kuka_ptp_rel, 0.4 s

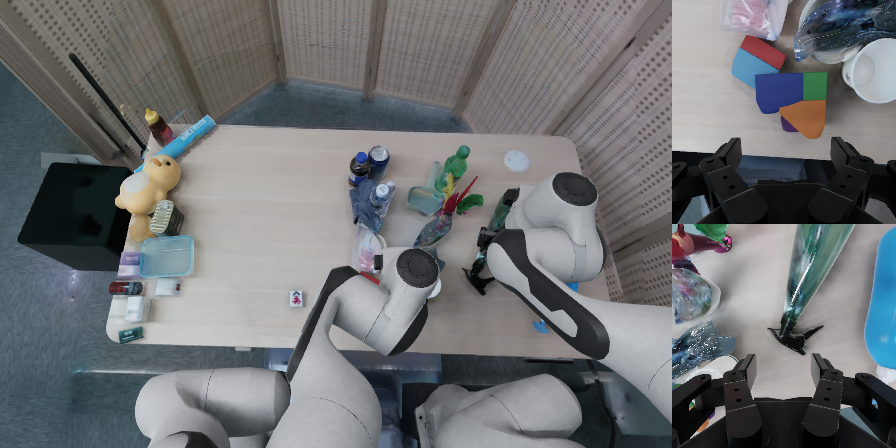R joints 28 -30 -39 -157 -25 130 -25, 364 -311 196, 0 0 -100, -19 -98 0, 50. L joints 7 -29 -66 -154 -38 135 -79, 226 -69 148, 0 0 -100, 12 -99 0, 80. Camera 39 54 1104, 37 2 -93, 8 -100 1

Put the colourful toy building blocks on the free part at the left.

R: GRIP(50.0)
L: PTP_REL {A1 6.54, A2 5.08, A3 -8.72, A4 1.09, A5 1.28, A6 5.46, A7 -4.26}
L: GRIP(80.0)
